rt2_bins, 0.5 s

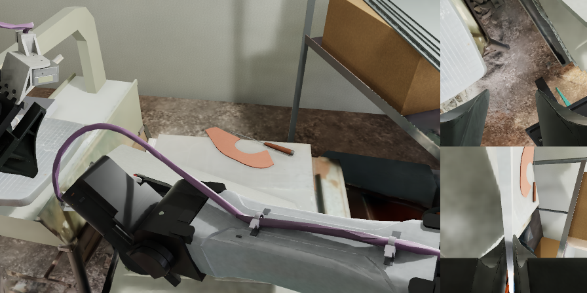R 261 29 189, 83 11 -55, 56 -25 79, 4. L 267 283 237, 43 -30 -85, -56 -83 1, 53. Camera -102 -62 666, 71 9 -70, 13 -99 0

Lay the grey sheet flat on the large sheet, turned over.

0 126 130 111 107 122 139 255 128 128 128 128 128 128 100
